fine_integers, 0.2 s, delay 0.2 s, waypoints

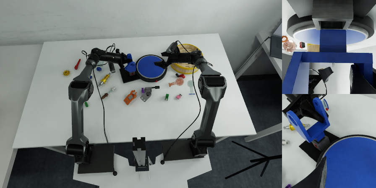R 503 -147 134, 38 80 -46, 83 -52 -21, 100. L 533 40 103, 20 -85 -49, 97 22 0, 9. Camera -144 -4 924, 46 -1 -89, -6 -100 -1
50335,-14727,13414,-20225,-9575,-10561,9980,53327,3986,10298,13665,17145,-7919,925

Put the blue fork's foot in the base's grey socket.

50330,-14728,13414,-20186,-9620,-10537,9980,53341,4386,9091,13706,17201,-7871,0
